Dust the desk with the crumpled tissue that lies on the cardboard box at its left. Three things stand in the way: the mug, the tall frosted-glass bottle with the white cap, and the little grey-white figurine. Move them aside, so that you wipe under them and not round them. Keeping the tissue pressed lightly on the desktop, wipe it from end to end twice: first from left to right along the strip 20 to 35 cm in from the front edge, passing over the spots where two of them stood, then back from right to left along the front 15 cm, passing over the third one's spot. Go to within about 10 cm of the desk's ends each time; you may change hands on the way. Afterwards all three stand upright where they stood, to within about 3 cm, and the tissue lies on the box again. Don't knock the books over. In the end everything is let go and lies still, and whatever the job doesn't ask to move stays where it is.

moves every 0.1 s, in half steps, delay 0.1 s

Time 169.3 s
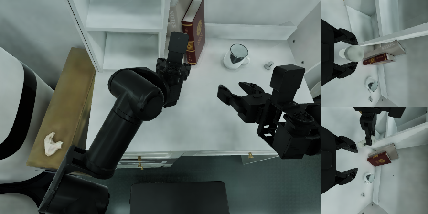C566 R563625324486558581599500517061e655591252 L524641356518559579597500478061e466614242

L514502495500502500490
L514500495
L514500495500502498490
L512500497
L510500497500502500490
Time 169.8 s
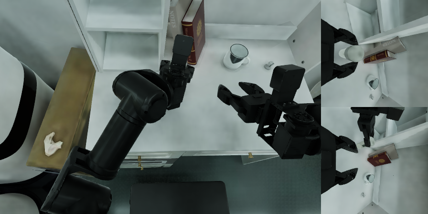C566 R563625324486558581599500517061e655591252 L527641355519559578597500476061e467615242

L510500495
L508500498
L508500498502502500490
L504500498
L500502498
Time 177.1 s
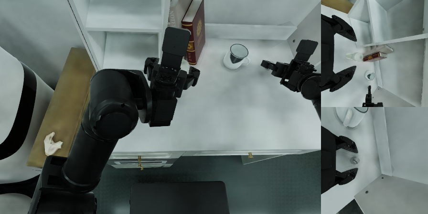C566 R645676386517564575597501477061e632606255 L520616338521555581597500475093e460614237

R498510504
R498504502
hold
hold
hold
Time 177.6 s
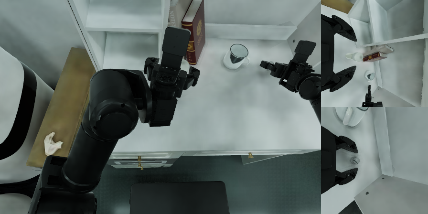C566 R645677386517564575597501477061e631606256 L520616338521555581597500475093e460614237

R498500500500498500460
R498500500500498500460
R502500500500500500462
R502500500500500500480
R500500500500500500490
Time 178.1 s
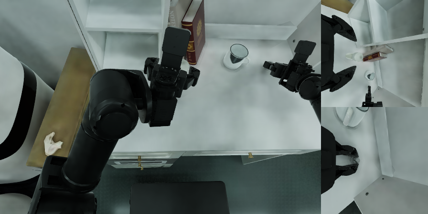C566 R644677386517564575598501478025e632607255 L520616338521555581597500475093e460614237

R500500500500500500490
R500500500500500500490
R495482488
R489464477
R477472459502496500490
R466492442
R464508430498496500490
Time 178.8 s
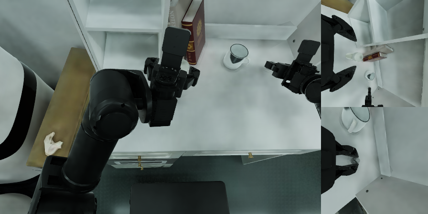C566 R640672378516564575598500479025e634610248 L520616338521555581597500475093e460614237

R475506455
R479502459500496500490
R473500446
R466504434500496500490
R477504455
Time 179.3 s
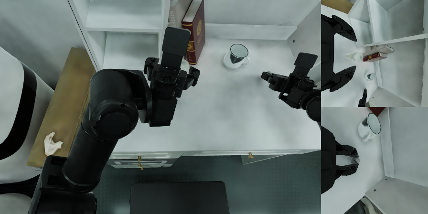C566 R633672365513564575598500482025e637615234 L520616338521555581597500475093e460614237

R479502455500496500490
R472500444
R466506436498496500490
R475506455
R482504465500498502490
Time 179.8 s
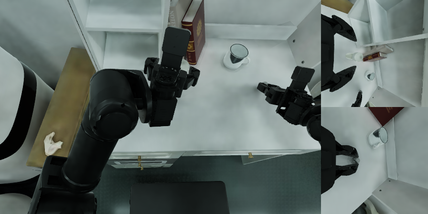C566 R626673352511565575599500486025e638617222 L520616338521555581597500475093e460614237

R484504467500498502490
R484506467
R488504475500498500490
R489504481
R491502485
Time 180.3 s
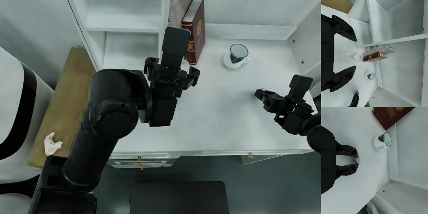C566 R623674346509565576599501487025e638617216 L520616338521555581597500475093e460614237

R493502490
R496504496
R498508498
R498512496
R498514496
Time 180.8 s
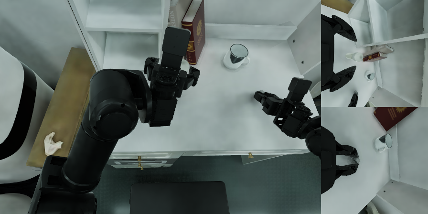C566 R622675344510564576599500487025e638618215 L520616338521555581597500475093e460614237

R496514496
R498510498
R498506498
hold
hold
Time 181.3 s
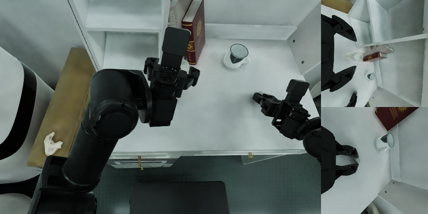C566 R622677344510565576599500487024e638618214 L520616338521555581597500475093e460614237

hold
R498500500500498500536
R498500498500498500536
R502498498500500500528
R502496500502500500511
R500476496
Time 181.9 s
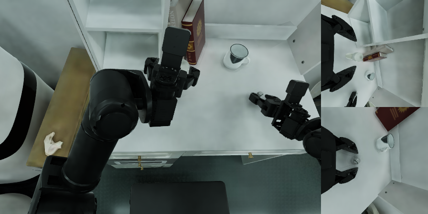C566 R621677344509564576599501488058e638618214 L520616338521555581597500475093e460614237

R499456488
R490428501500498500500
R483412513
R473402542500496500500
R467408556500494500500
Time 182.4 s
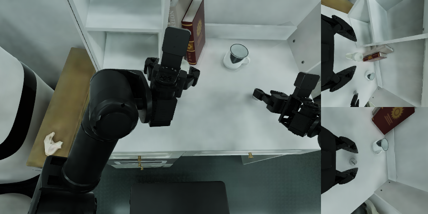C566 R618662344508567574599500489059e638617219 L520616338521555581597500475093e460614237

R466404564502494502500
R466410560500496502500
R473428550
R478444539502496502500
R491472521
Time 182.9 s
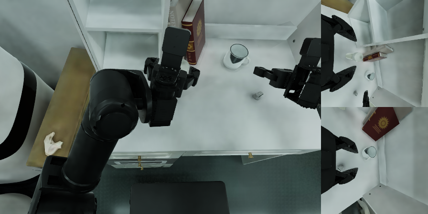C566 R610644356505567574600500493059e633616236 L520616338521555581597500475093e460614237

R500488508
hold
hold
R492502504e496498508
R475510522496498502500e491494523
R453518543496494506500e487486543
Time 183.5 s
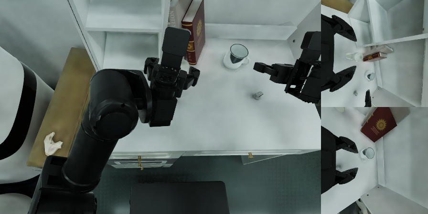C566 R608643359504568573600501494059e632614241 L520616338521555581597500475093e460614237

R438522560496490508500e485478557
R432528566494490506500e482470569
R432526572494490502500e481462575
R440524574494492500500e479456577
R456520571496494496500e480452573
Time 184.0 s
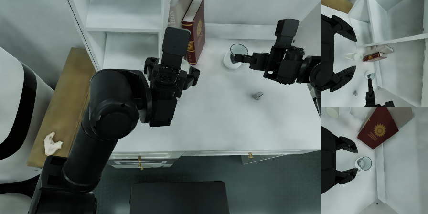C566 R592650376495571570600506501059e628607256 L520616338521555581597500475093e460614237

R474514566498494492500e482452563
R489510557500496492500e485456553
R499502544502498494500e488464539
R504500526e493478522
R501498510e495490510
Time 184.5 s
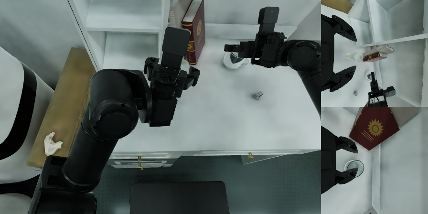C566 R589653388496572569600501504059e624599268 L520616338521555581597500475093e460614237

hold
hold
hold
hold
R500510502500500498483
R500520504500500498483
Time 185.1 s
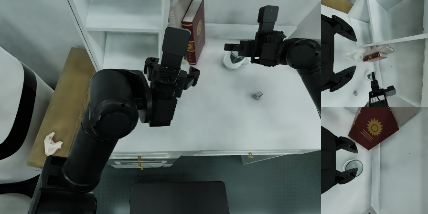C566 R589653389497572570600501504055e624598268 L520616338521555581597500475093e460614237

R500528504498500500487
R500526504500500500495
R500514502
R500516500
R500518502
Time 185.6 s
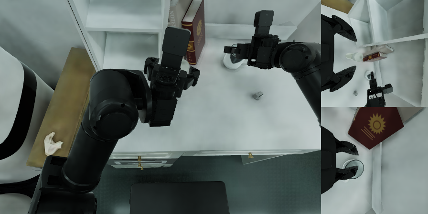C566 R589658390497571570600500504043e622598269 L520616338521555581597500475093e460614237

R500518500
R500510500
R502508500e506492506
R500510502e506492506
R506512502
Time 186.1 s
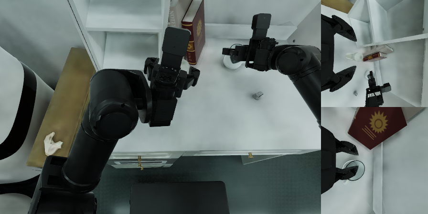C566 R589661390497572570600500504043e622598269 L520616338521555581597500475093e460614237

R502512502
R502510502
R500506500
hold
hold
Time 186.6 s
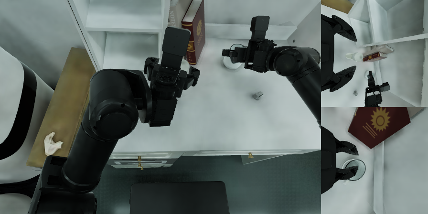C566 R589663390497572570600500504043e622597269 L520616338521555581597500475093e460614237

hold
R500500500500500500460
R500500500500500500460
R500500500500500500468
R500502498498500500488
R502502500498500500491
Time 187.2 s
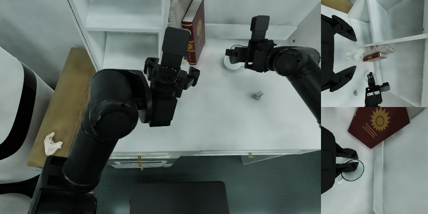C566 R589663390497572570600500504010e622597269 L520616338521555581597500475093e460614237

R502502500500500500491
R500502498500500500491
R499484486
R498466474
R493468458502498502491
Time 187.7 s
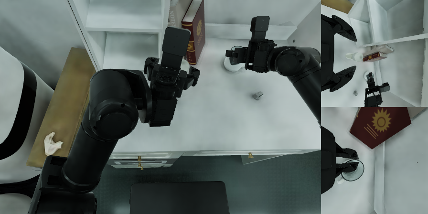C566 R589662386497573568600500504010e625599267 L520616338521555581597500475093e460614237

R491480444504496502491
R490498430
R492496430500496500491
R490492432
R492492434502496502491
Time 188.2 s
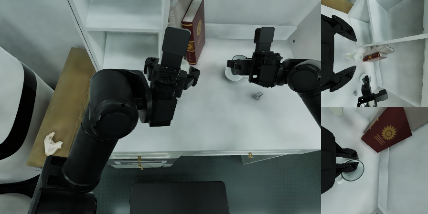C566 R587660370495573568600500507010e632606256 L520616338521555581597500475093e460614237

R493494458
R495494458
R495490444502498500491
R490496430
R496496460
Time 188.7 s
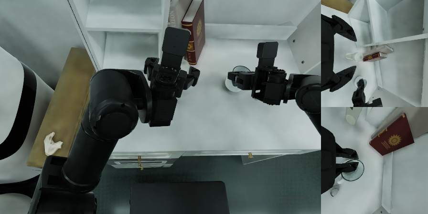C566 R585660354493573568599500510010e638610245 L520616338521555581597500475093e460614237

R494494460502498502491
R495490446504498500491
R492496430502496500491
R491496458
R496494460
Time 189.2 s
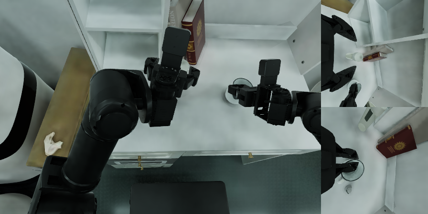C566 R582661341491573568599500513010e643611235 L520616338521555581597500475093e460614237

R495490446502498500491
R490496429
R495494458
R493494458500498502491
R495492446502498502491
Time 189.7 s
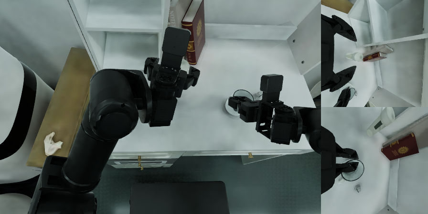C566 R581660328490572568599500515010e646612226 L520616338521555581597500475093e460614237

R490496438502496502491
R495496458
R496498466
R496500470502498500491
R494502470
